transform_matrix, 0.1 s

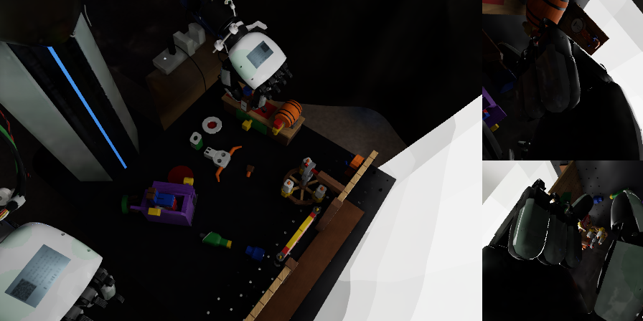R 429 -281 216, -1 42 -91, -100 -2 0, 22, tips 38 96 69, 40 49 74, 24 75 5, 40 72 -8, 55 71 -20. L 367 158 97, -2 -36 -93, 100 -1 -1, 21, tips 18 -96 80, 18 -48 81, 14 -73 18, 31 -74 7, 48 -74 -3. Camera 628 -214 665, -28 38 -88, 80 59 0
right matrix: 0.021 -1.000 -0.006 0.429 -0.907 -0.022 0.420 -0.281 -0.420 -0.004 -0.908 0.216; gripper: 0.022; thumb: 0.038 0.096 0.069; index: 0.040 0.049 0.074; middle: 0.024 0.075 0.005; ring: 0.040 0.072 -0.008; little: 0.055 0.071 -0.020
left matrix: 0.009 1.000 -0.016 0.367 0.932 -0.014 -0.362 0.158 -0.362 -0.012 -0.932 0.097; gripper: 0.021; thumb: 0.018 -0.096 0.080; index: 0.018 -0.048 0.081; middle: 0.014 -0.073 0.018; ring: 0.031 -0.074 0.007; little: 0.048 -0.074 -0.003

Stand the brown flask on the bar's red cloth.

right matrix: 0.021 -1.000 -0.005 0.429 -0.907 -0.021 0.421 -0.280 -0.421 -0.004 -0.907 0.216; gripper: 0.028; thumb: 0.038 0.095 0.069; index: 0.039 0.049 0.073
left matrix: -0.017 1.000 -0.007 0.362 0.935 0.014 -0.353 0.176 -0.353 -0.013 -0.935 0.093; gripper: 0.000; index: 0.018 -0.047 0.082
